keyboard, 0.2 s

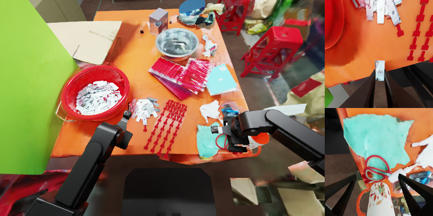R 289 579 172, 0 100 0, 6 0 100, 99. L -181 561 164, -5 98 19, 93 12 -35, 19. Base. Camera 642, -1 87 49, 100 1 0

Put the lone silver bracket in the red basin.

L> a4 r43 w10 i8 q3 j1 x19
